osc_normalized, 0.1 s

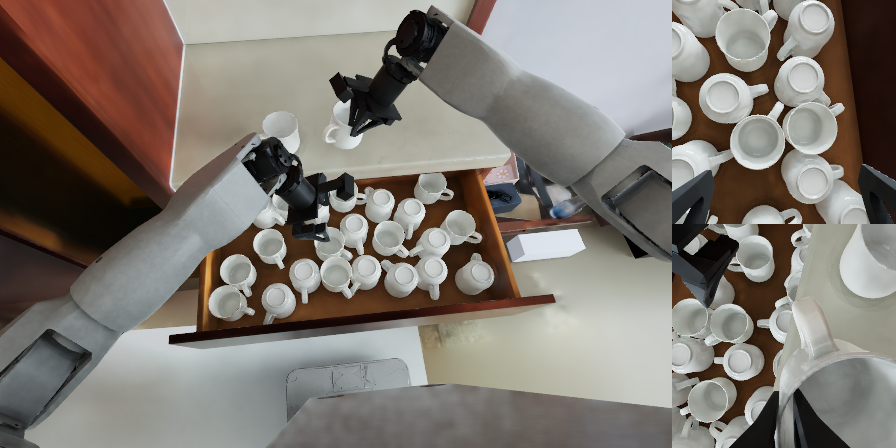R 616 -33 345, -14 51 -85, 97 24 -2, 9. L 460 44 252, -17 -44 -88, -98 12 13, 88. Base. Head -6 66. Camera 166 53 897, 40 -4 -92, -10 -99 0

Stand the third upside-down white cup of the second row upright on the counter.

[0.114, -0.008, -0.078, -0.135, -0.050, 0.022, 1.00, 0.020, -0.068, -0.037, 0.116, -0.034, -0.050, -1.00, 0.000, 0.000, 0.000, 0.000, 0.000]
